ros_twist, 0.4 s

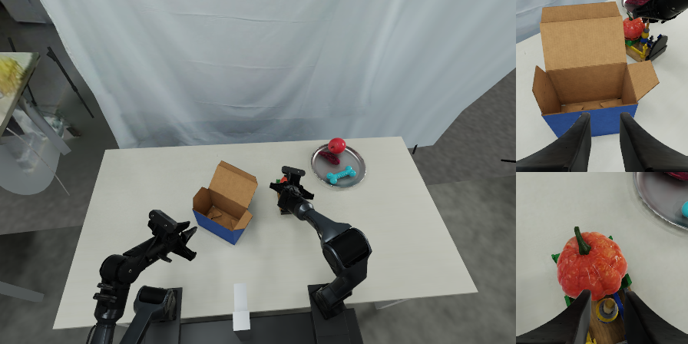R 387 -185 143, 62 -21 -76, -32 -95 -1, 24. L 159 160 303, 65 -51 -56, -61 -79 0, 21. Camera -149 -11 1054, 56 -4 -83, -3 -100 3

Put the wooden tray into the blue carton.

right_twist: {linear: {x: 0.006, y: -0.001, z: -0.009}, angular: {x: 0.00, y: 0.00, z: 0.00}}
right_gripper: {position: 0.021}
left_twist: {linear: {x: 0.000, y: 0.000, z: 0.000}, angular: {x: 0.00, y: 0.00, z: 0.00}}
left_gripper: {position: 0.022}
